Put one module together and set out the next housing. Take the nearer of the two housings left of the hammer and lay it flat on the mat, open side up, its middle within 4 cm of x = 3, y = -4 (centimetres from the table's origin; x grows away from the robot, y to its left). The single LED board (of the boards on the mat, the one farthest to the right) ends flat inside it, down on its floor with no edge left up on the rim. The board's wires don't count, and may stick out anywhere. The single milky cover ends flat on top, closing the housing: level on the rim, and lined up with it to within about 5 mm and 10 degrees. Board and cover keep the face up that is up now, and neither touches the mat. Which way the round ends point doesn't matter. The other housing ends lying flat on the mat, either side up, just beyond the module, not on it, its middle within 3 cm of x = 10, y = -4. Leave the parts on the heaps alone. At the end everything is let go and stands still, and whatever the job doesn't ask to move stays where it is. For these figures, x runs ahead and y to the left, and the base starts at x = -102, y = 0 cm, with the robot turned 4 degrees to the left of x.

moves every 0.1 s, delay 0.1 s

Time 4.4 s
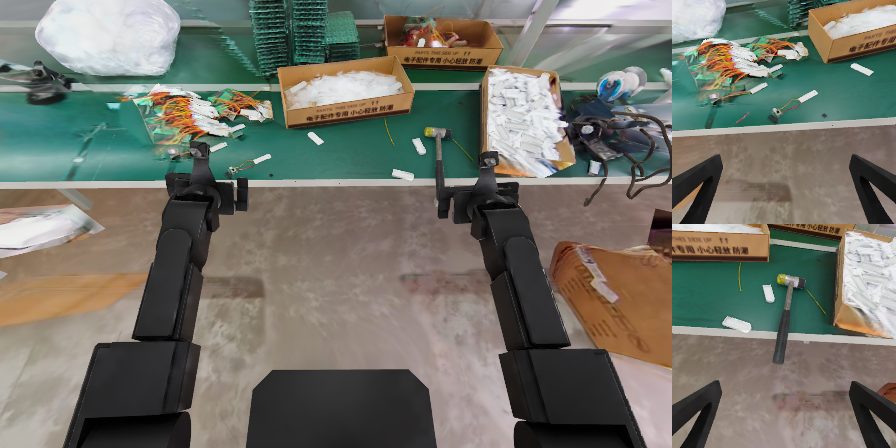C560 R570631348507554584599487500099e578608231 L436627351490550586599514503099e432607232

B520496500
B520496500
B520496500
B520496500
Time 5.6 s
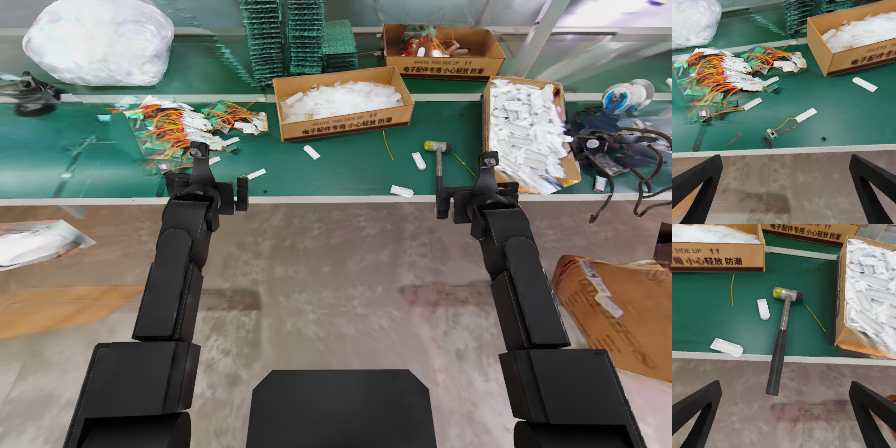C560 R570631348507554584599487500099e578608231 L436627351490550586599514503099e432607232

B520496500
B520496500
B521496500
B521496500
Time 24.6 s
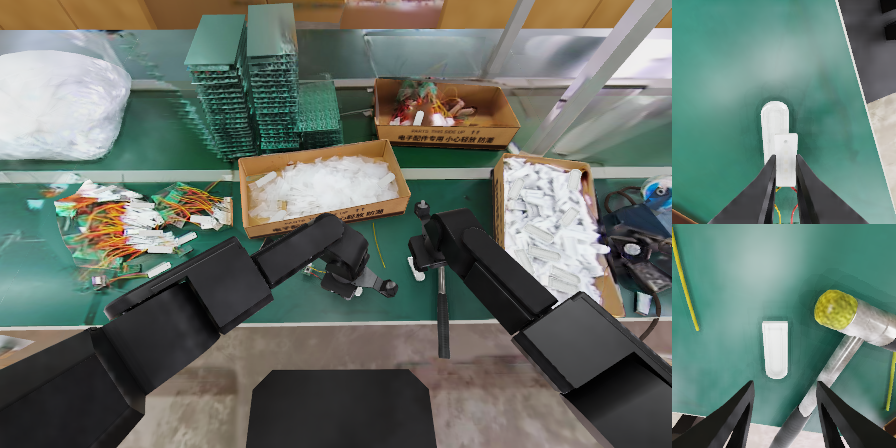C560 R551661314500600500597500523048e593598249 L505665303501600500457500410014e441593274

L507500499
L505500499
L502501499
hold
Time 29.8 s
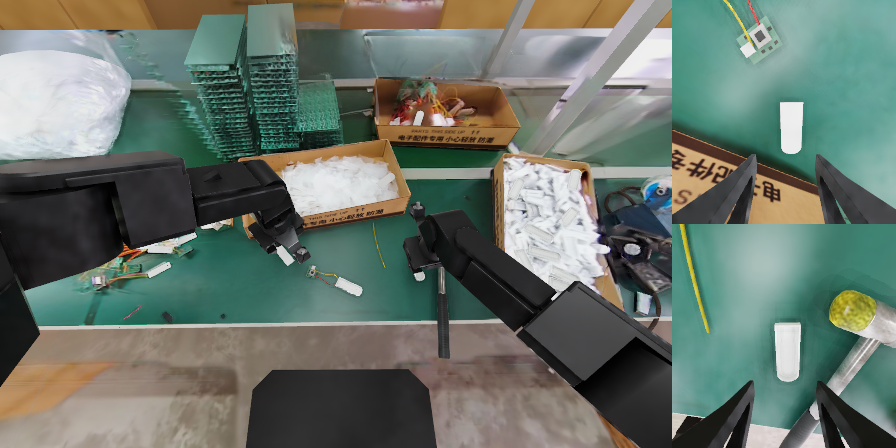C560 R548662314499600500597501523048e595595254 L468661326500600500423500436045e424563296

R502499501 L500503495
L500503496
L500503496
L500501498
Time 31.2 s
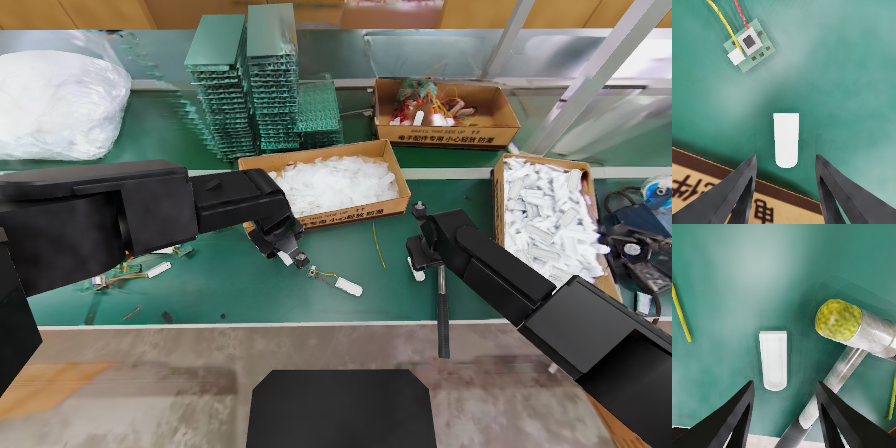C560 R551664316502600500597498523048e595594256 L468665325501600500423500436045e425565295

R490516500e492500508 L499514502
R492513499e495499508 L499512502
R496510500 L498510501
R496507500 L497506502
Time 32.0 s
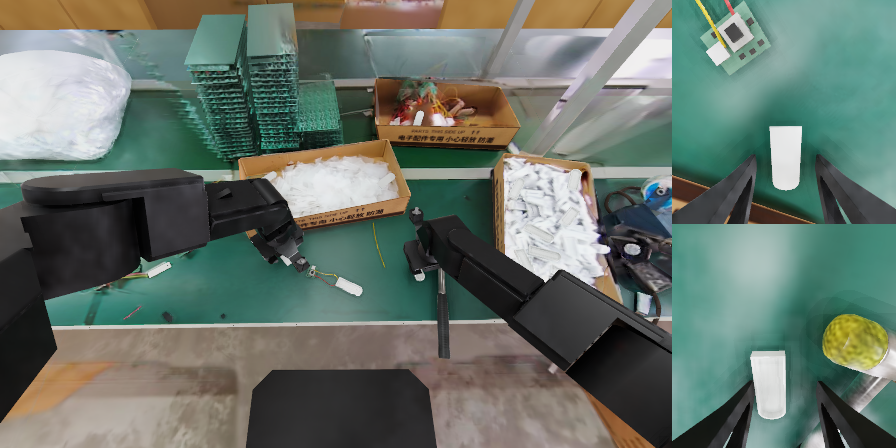C560 R551670316502600500597498523048e593594259 L467671325501600499423500436045e429567295

R490501499
R490501499
R492501499
R497500499
hold
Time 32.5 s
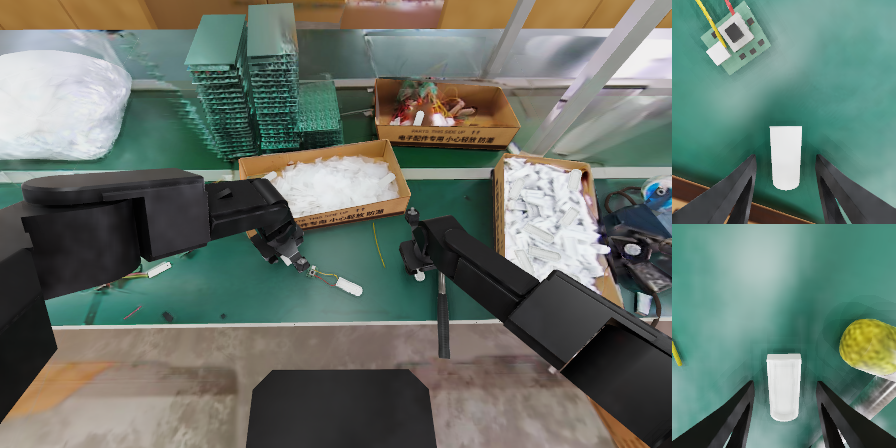C560 R549671316501600499597499524048e592594259 L468671325501600499423500436046e429567295

hold
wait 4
R500500500500500500468 L499502500501499501470
R500500500500500500468 L499502501501499501470
R500500500500500500481 L500502499500499500482
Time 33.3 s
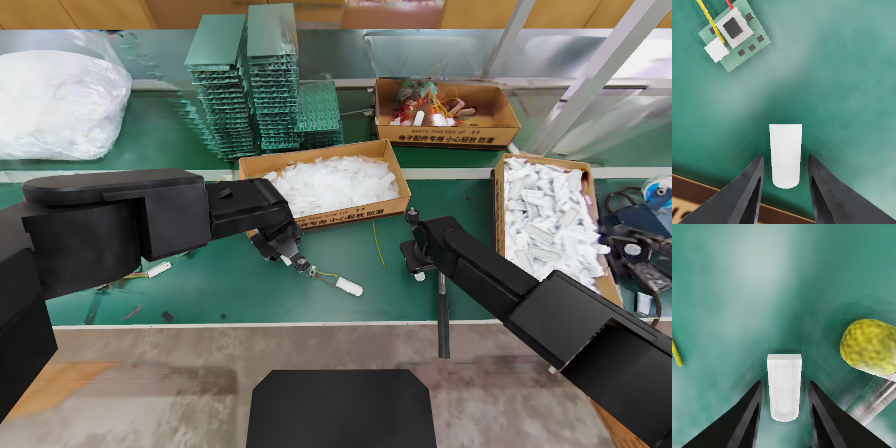C560 R549671316501600499597499524029e592594259 L467671326500600500423500436027e429567295

R500500500500500500495 L500502498
R500500500500500500495 L500502498
R500500500500500500495 L500502498
R500491500500500500505 L500494498499499500506
R500482499 L500486498
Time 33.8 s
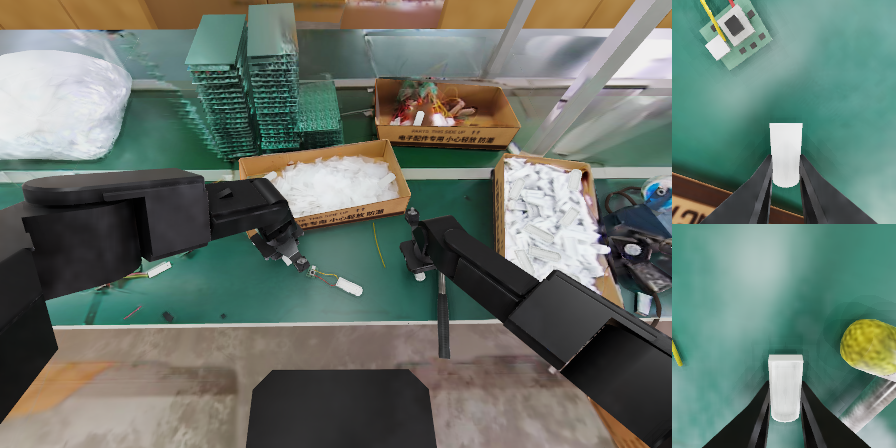C560 R549671316501600499597499524022e593594259 L467671326500600500423500436020e429567295

R500477502502492501500 L510479493500497499500
R504478503503486501500 L520474491501495498500
R509485503502481499500 L533476482501489497500
R506490504501478499500e518481515 L543480470500484497500
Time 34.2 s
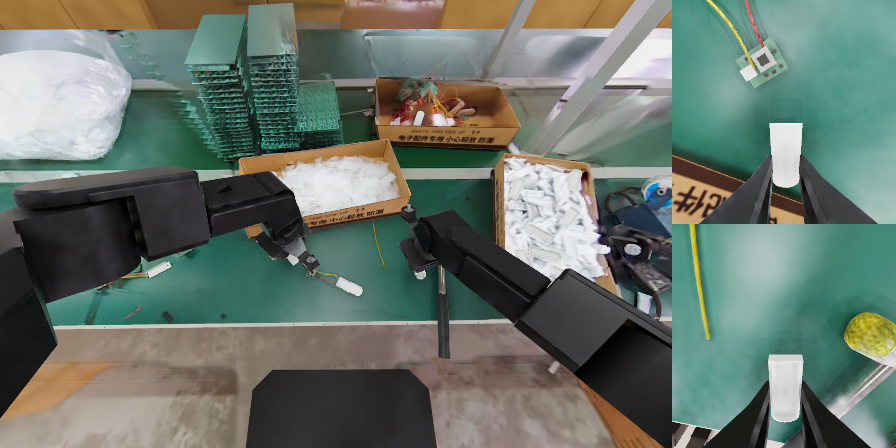C560 R547665315499600499593501536022e596592260 L472664323497600501428498431020e427570292

R505492504501477499500e515480517 L556485463499482496500
R509493504502477498500 L565486465500481495500
R510495503501478498500 L568488469500484493500
R509496501501478498500 L557491473500488495500
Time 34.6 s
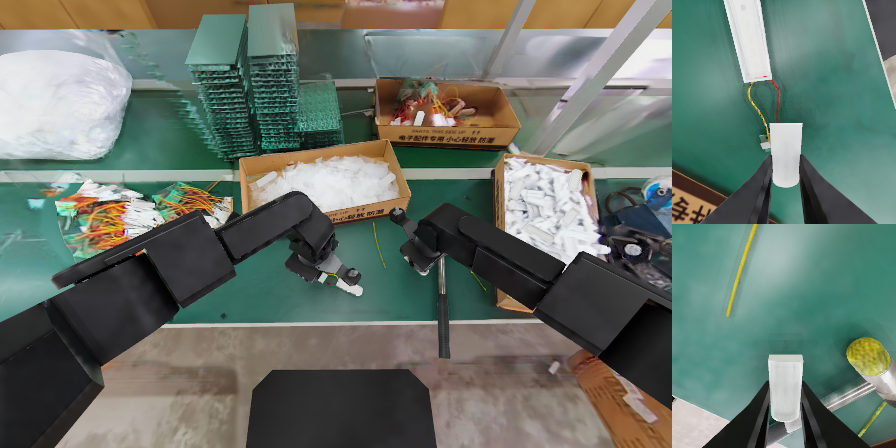C560 R546662315499600499575502566022e600586265 L490661308496600499449497414020e431586279

R509495503501479498500 L538497485501493497500
R511496503501481498500 L529501492501498497500
R512497504501486498500 L514506501
R513498503501490497500 L506509505
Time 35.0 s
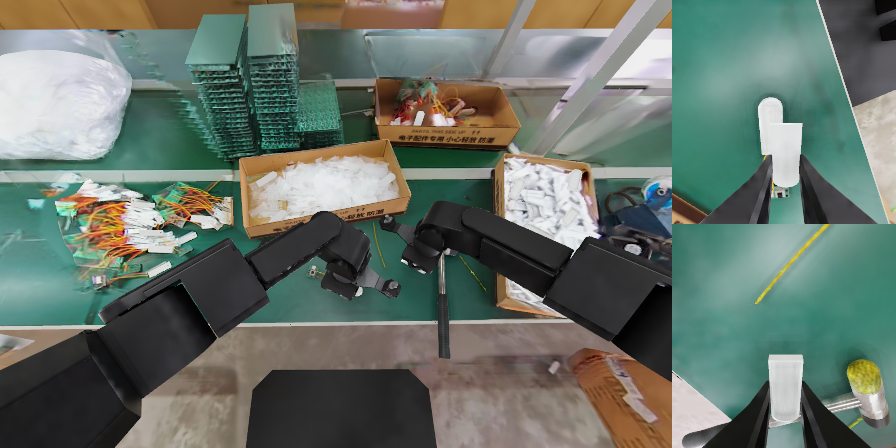C560 R545660315498600499552502585022e602582270 L506661302501600500457500410020e440594273

R512499503501493497500 L499509506
R511499503501495498500 L498505507
R511499503 L499499509
R512500503 L500496509
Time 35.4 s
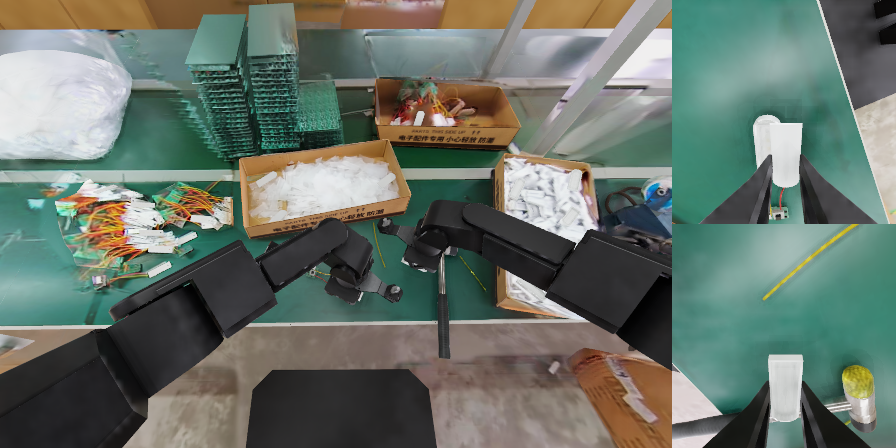C560 R545660315498600499543502590022e603580272 L507666301500600498457498410020e442594273

R512500502 L500495508
R511500502 L500495507
R511500502 L500495507
R507500502 L500495507
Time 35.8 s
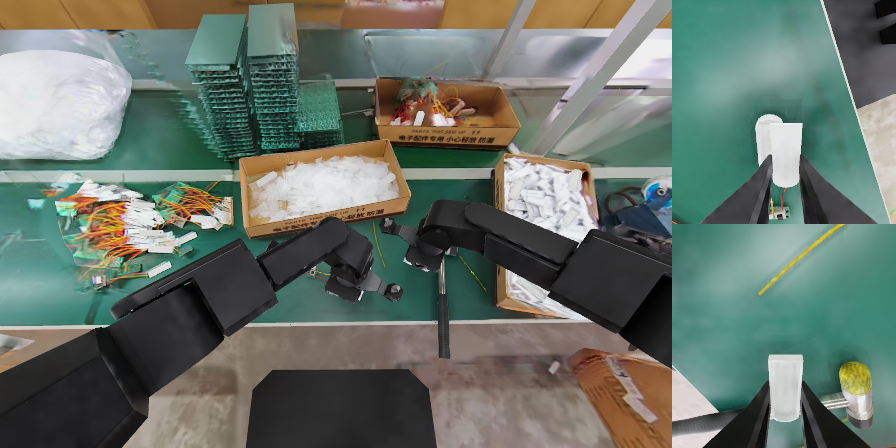C560 R547660315499600499543501590022e603579272 L507665301500600498457499410020e442593274

R503500501 L500496505
L501498502
hold
hold
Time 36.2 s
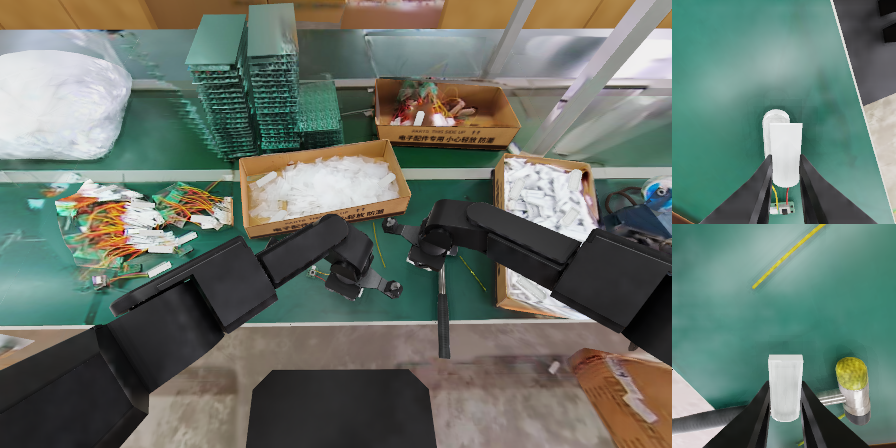C560 R548660316500600499543501590022e604579271 L507665303500600499457499410020e443593274

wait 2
L500503503
L500507504
L500508504
L499509503
L498508502
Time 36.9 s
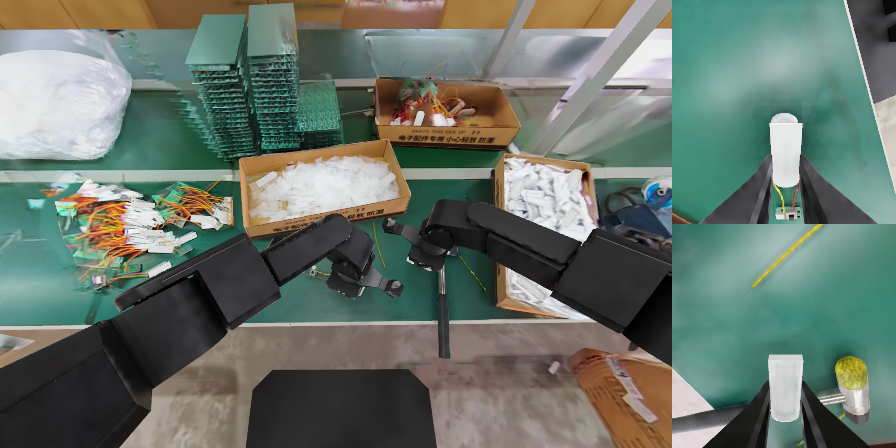C560 R548660316500600500543500590022e604579271 L508666304501600500456501410020e444592276

L499506501
L498503500
L499502500
hold
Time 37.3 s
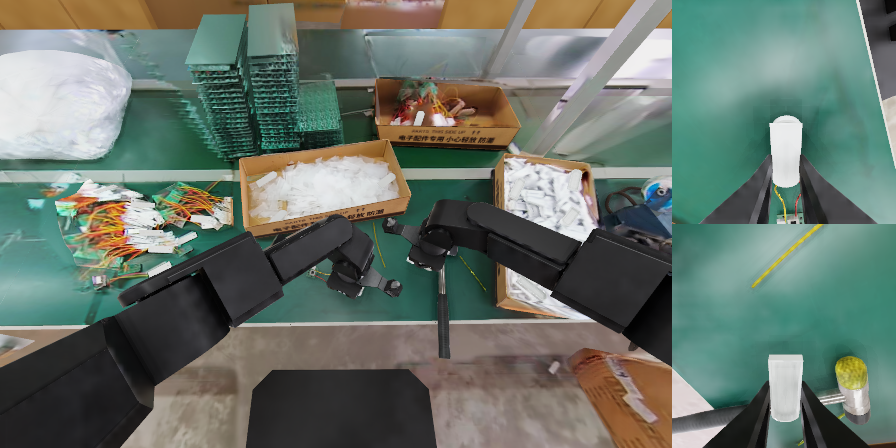C560 R548660316500600500543500590022e604579271 L507668305500600500456500410020e445592276

hold
hold
hold
hold
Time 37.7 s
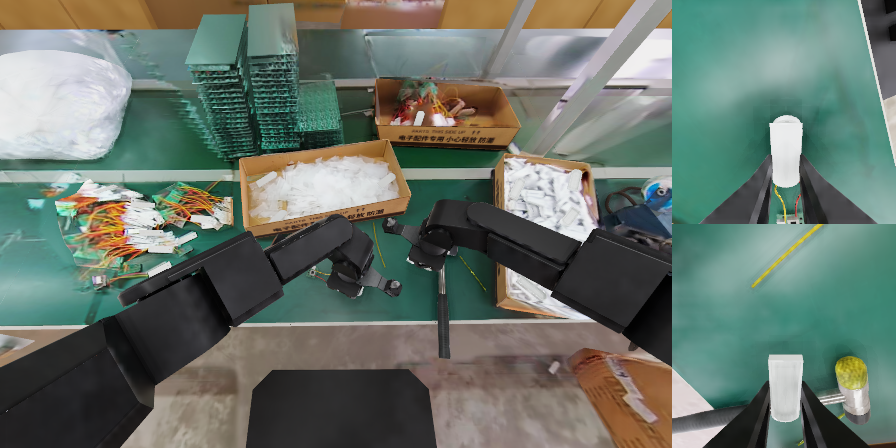C560 R548660316500600500543500590022e604579271 L507668305500600500456500410020e445592277

hold
hold
L500500500500500500514
L500500500500500500514
L500499500500500500510
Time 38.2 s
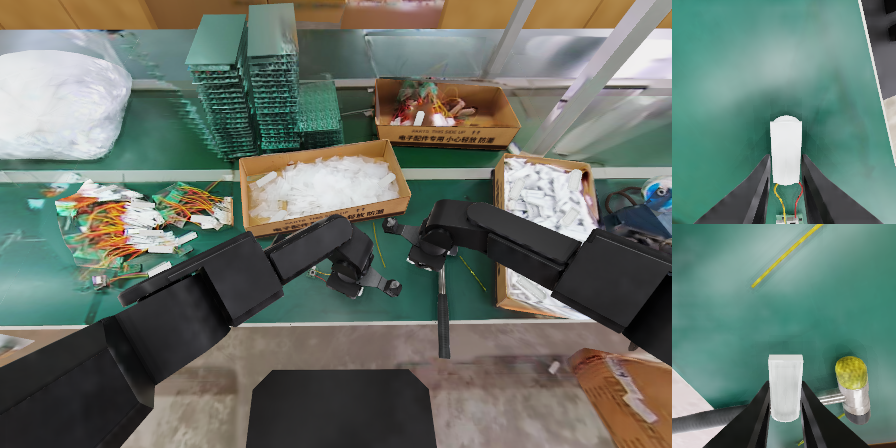C560 R548660316500600500543500590022e604579271 L507668305500600500457500410028e445592277

hold
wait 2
L500490500
L500481500
L491472499500498497500
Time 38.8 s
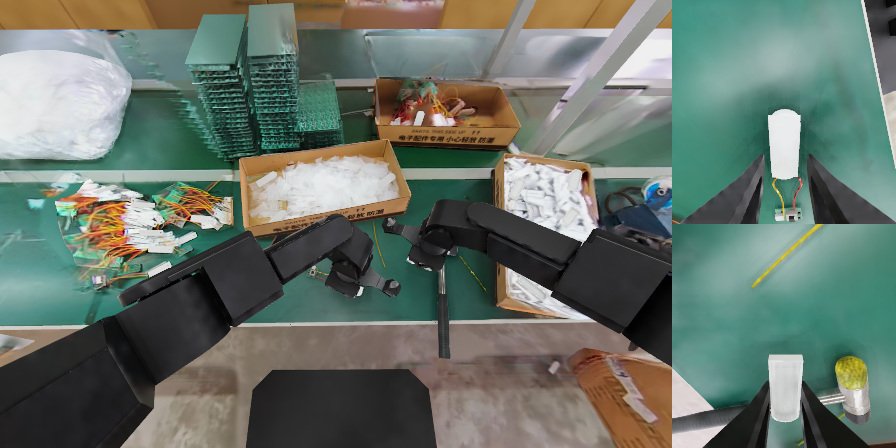C560 R548660316500600500543500590022e604579271 L506667305498600500456499410033e444592276

L477469499500497498500
R491499501 L450474499500493499500
R481500502 L435479497500490500500
R460501505 L427483496501488500500
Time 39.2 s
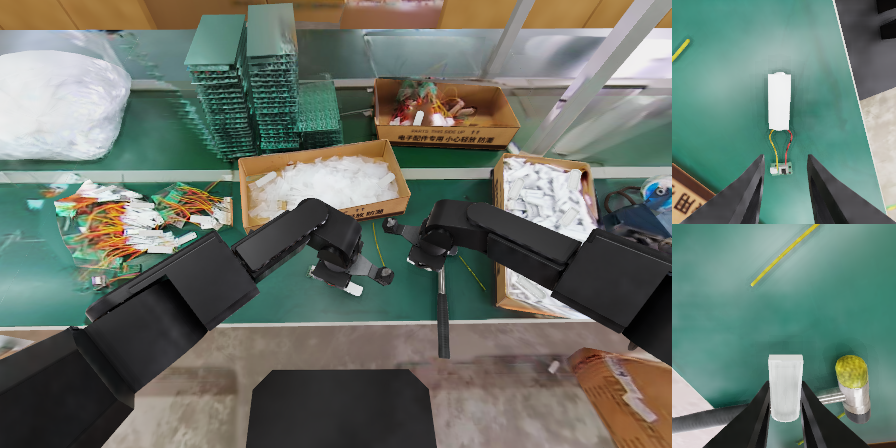C560 R548660316501600500544500590022e602579272 L497655305500600500462500408033e433592272

R439501507 L429484497501487499500
R425502509 L430485496500487499500
R425504509 L429487497501487501500e441475479
R435509508 L438491496500490501500e450474483
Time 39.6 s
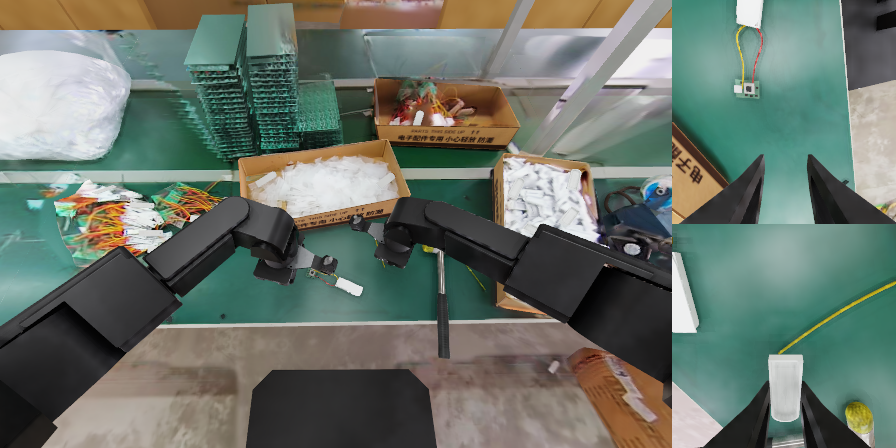C560 R528661318500600500543500590022e589584277 L471649305501600500479500402033e412588263

R445512507 L445493495500494502500
R467516506 L465495495500496500500
R481518505 L475495494500497499500
R493516503 L480497495
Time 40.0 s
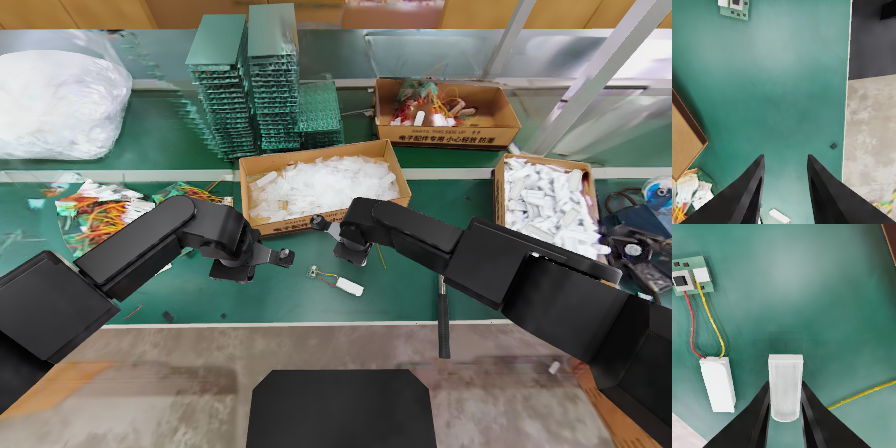C560 R510666321499600500543500590022e572586282 L454647304500600501488501401033e398581258

R497512501 L482498496e486487497
R493506501 L488498497e489489500
R491503501 L490498497
R491500501 L495496500
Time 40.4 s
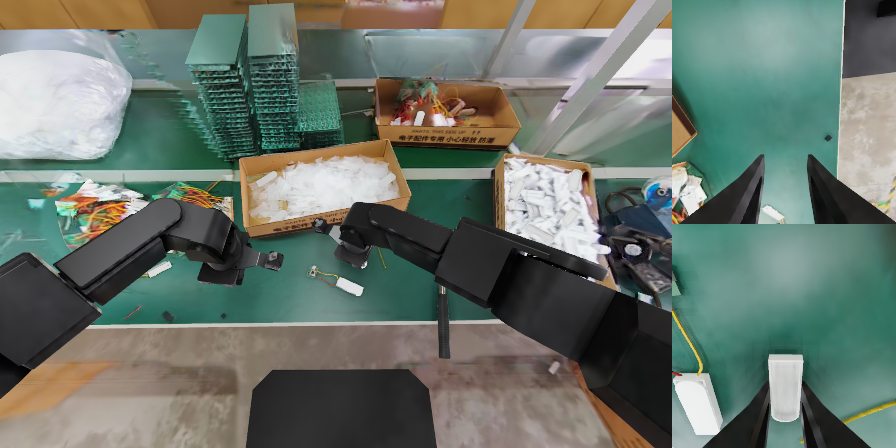C560 R511671321501600500544500590022e569587283 L450647303500600500489500401033e395579257

R491499501 L496497499
R491499500 L496498498
R491499500 L496499498
R491499500 L497499499
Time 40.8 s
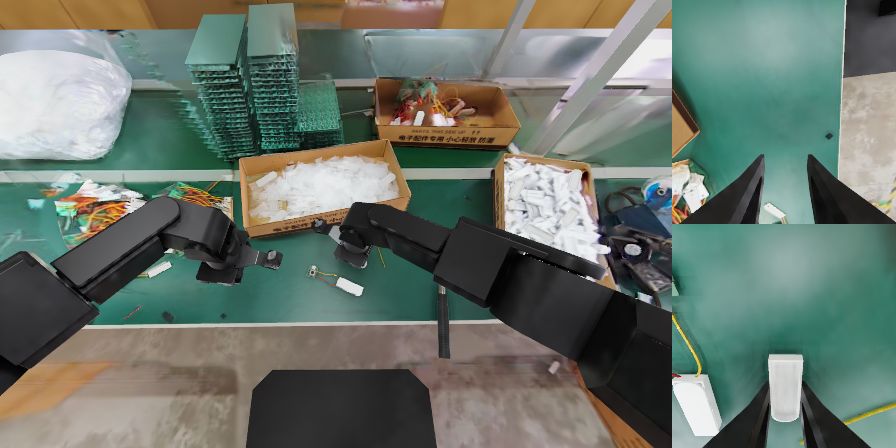C560 R511671321501600499544500590022e569587283 L449647303500600500489500401033e395578257

R491499500
R491499500
R492499499
R493499499
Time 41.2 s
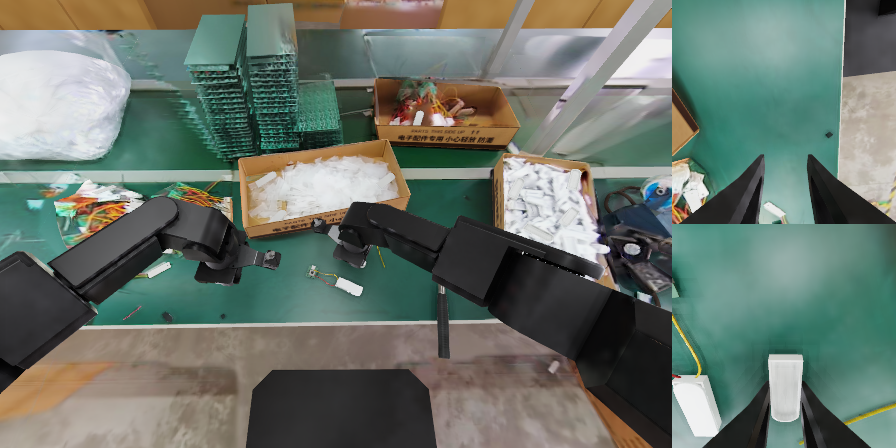C560 R510671322501600499543500590022e568586283 L449647303500600500489500401033e394578257

R493499499
R496499499
hold
R503501500
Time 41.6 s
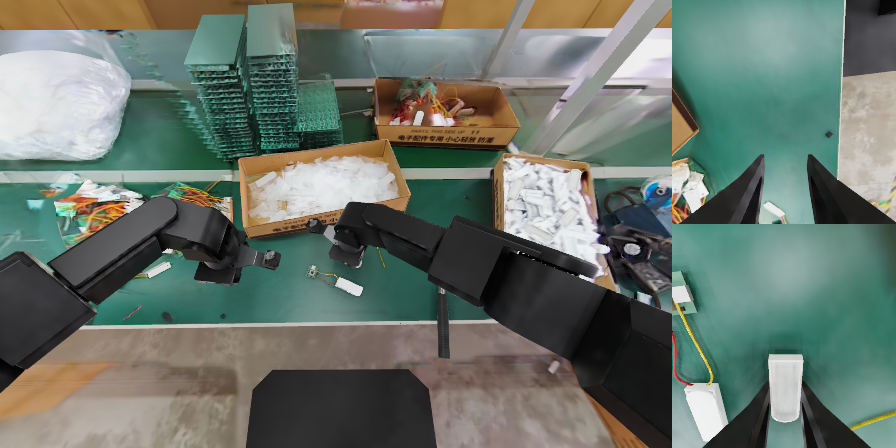C560 R508670322499600500543501591022e567587283 L449647303500600500489500401033e394578257

R503501500
R503500500
R502500500
hold
R501500500500500500514
R501500500500500500513
R501500500500500500509
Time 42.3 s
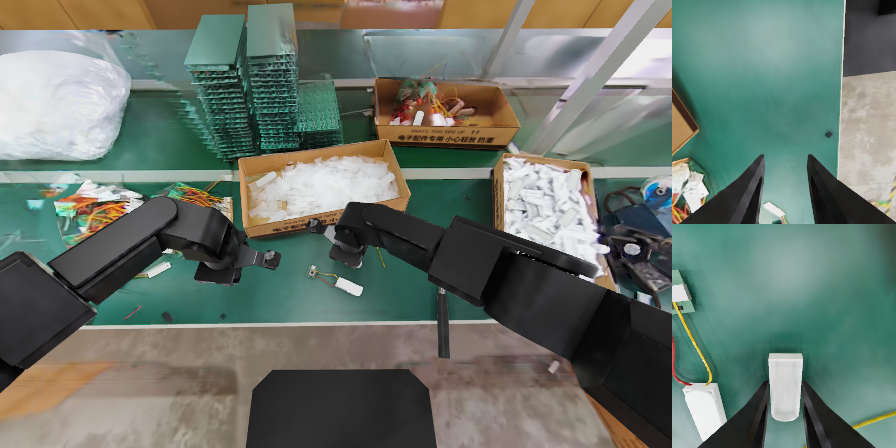C560 R508671322500600500543501590029e567587283 L449647303500600500489500401033e394578257

hold
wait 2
R501490500
R501481500
R509468498
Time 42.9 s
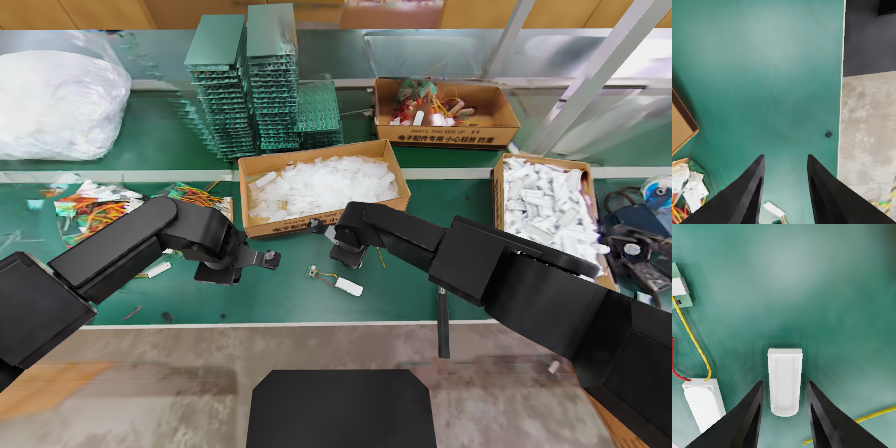C560 R509669321502600499543500591033e569586283 L449647303500600500489500401033e394578257

R517460495
R534458491501500503500
R545462485
R545472482
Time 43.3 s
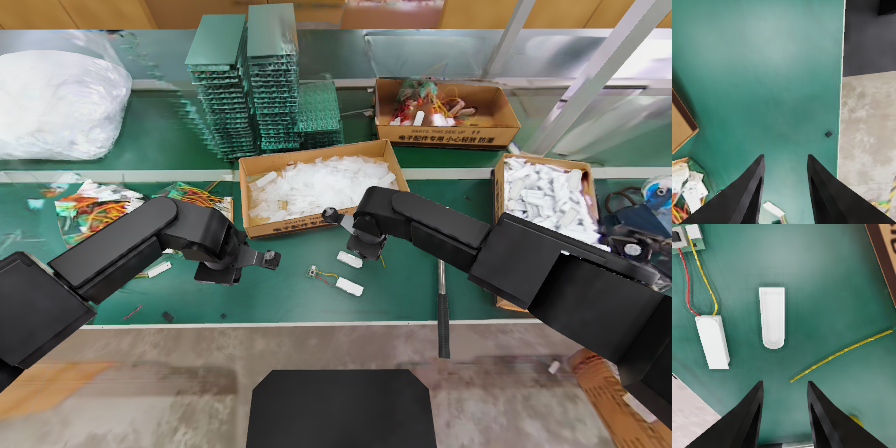C560 R520655320502600499543500590033e583584280 L449647303500600500489500401033e394578257

R537478483
R523484487e532485493
R516487491e524484498
R513492493
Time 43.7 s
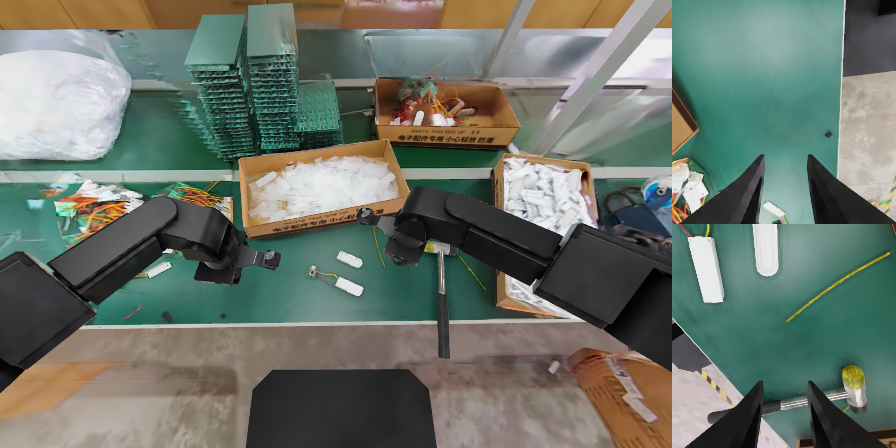C560 R535649313501600498544501590033e599580274 L449647303500600500489500401033e394578257

R507491499
R500494499
R499496500e503494504
R498497501e502494504
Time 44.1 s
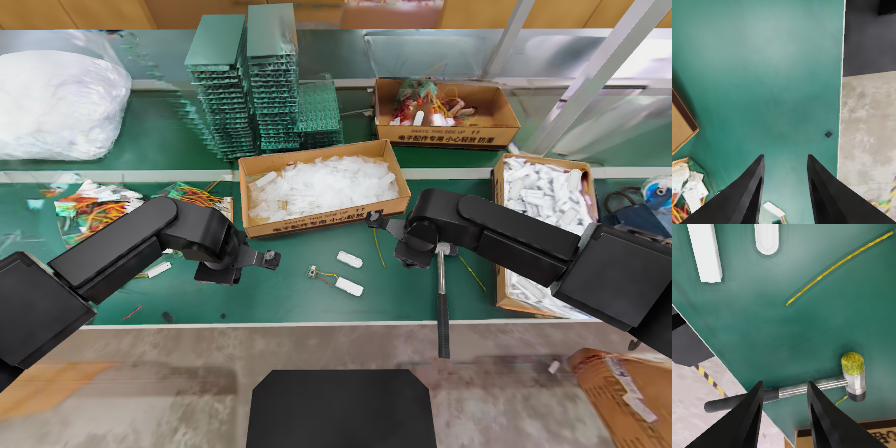C560 R538648312501600499543501590033e603577274 L449647303500600500489500401033e394578257

R501496502
R500496502
R500497501
R499497501
